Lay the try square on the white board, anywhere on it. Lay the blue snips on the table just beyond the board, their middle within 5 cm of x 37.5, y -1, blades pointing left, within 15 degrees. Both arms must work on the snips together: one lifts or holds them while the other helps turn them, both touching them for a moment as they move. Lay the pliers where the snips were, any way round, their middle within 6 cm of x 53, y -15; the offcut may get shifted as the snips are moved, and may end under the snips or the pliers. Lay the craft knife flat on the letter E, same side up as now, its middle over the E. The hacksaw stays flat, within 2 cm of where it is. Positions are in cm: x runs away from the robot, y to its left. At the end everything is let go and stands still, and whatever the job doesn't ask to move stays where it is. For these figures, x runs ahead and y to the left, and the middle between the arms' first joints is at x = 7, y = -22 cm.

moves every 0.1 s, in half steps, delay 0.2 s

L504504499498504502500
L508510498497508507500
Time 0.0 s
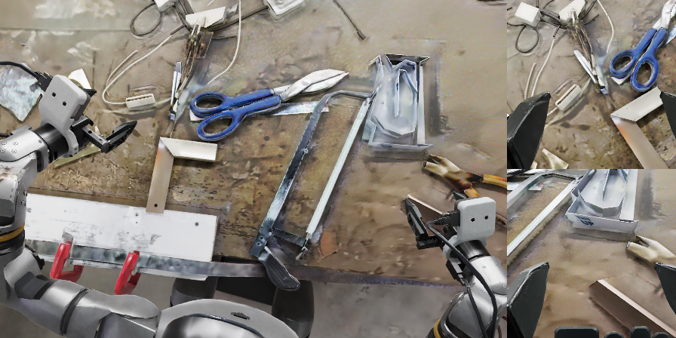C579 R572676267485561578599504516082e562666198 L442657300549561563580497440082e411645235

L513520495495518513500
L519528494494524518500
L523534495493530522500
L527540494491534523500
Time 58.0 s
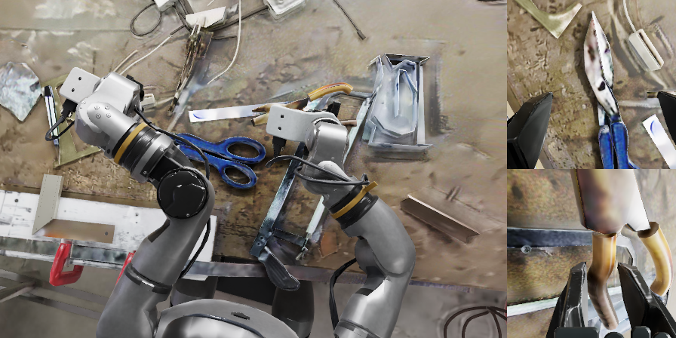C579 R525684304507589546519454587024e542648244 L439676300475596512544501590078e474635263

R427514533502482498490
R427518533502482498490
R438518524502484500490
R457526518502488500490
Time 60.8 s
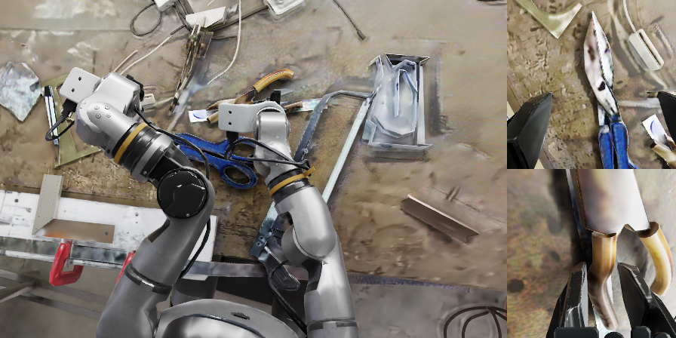C579 R503699315500587549503451587024e517651248 L439676300475596511544501590078e474635263

R506506499
R506504499
hold
R501494496
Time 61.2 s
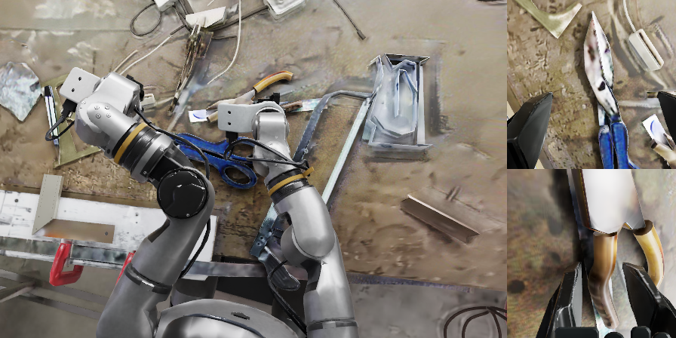C579 R503699315500587550503451587031e517651248 L439676300475596511544501590078e474635263

R502488491
R500468484
R497452476
R502432471500500498511
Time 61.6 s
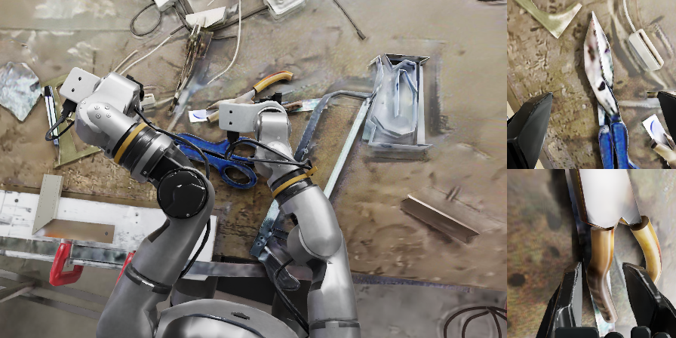C579 R503697314500587549504451587031e520650248 L439676300475596511544501590078e474635263

R498422466500498500511
R501412469500498500509
R502410471
R502428479
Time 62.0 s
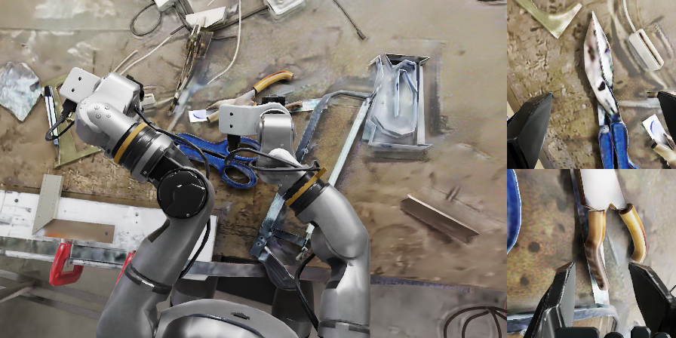C579 R505686309500588548504452587042e528648248 L439676300475596511544501590078e474635263

R503448485
R501472494
R500482498
R498490502
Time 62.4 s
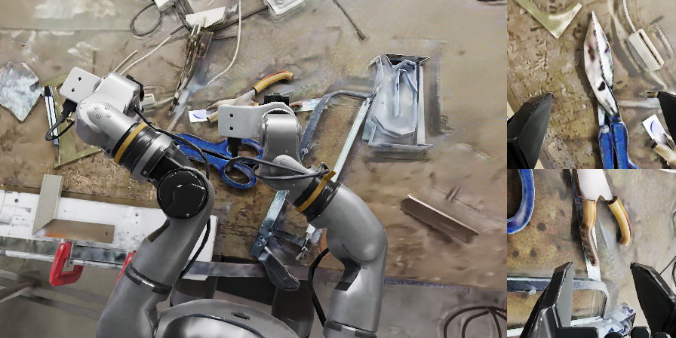C579 R506675306501588548502452588044e532642248 L439676300475596511544501590078e474635263

R498490502
R499490504
R499490504
R501492504
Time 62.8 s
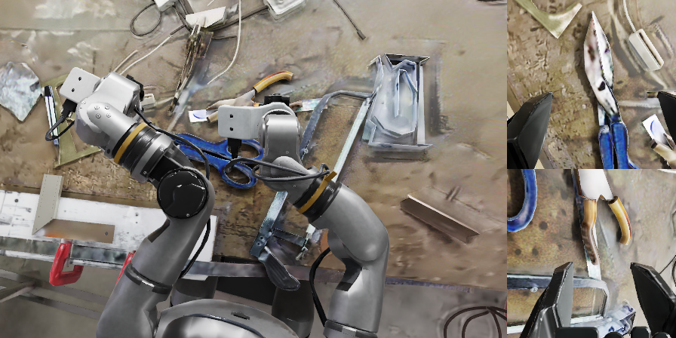C579 R505675305500588548502452588044e532642248 L439676300475596511544501590078e474635263

R500496502
R500496502
hold
hold
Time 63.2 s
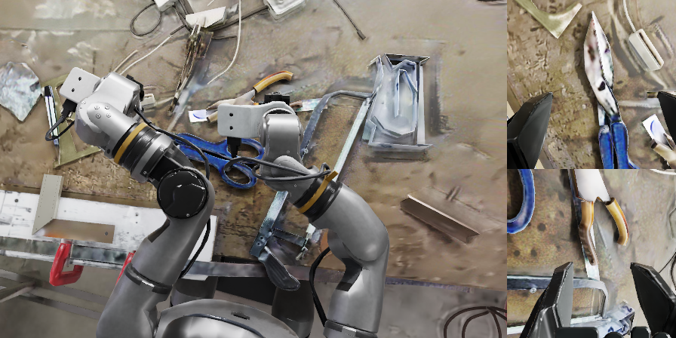C579 R505674305499587548503452587044e532641248 L439676300475596511544501590078e474635263

hold
hold
hold
hold
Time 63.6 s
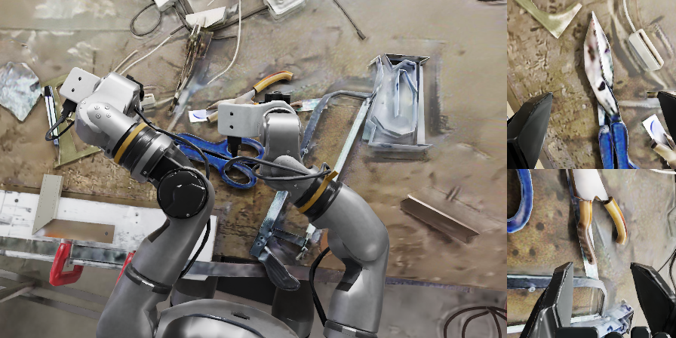C579 R505673306500587549503451587044e532641248 L439676300475596511544501590078e474635263

hold
hold
hold
hold
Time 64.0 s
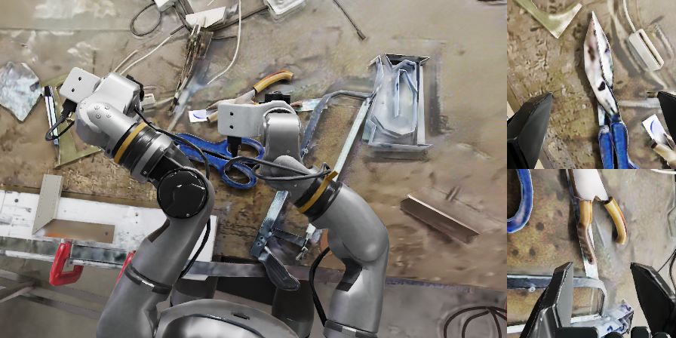C579 R505673306500587549503451587044e532641248 L439676300475596511544501590078e474635263

hold
hold
hold
hold
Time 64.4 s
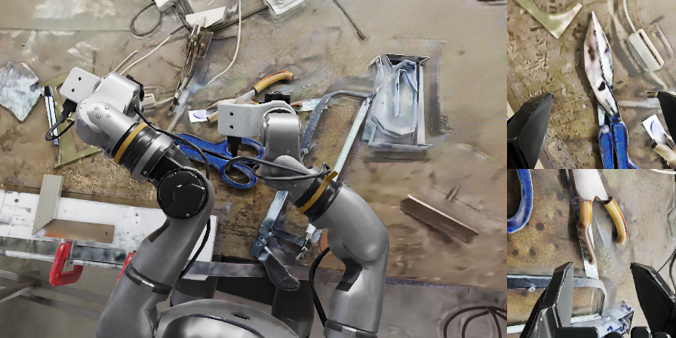C579 R505674306500587549503451587044e532641248 L439676300475596511544501590078e474635263

done
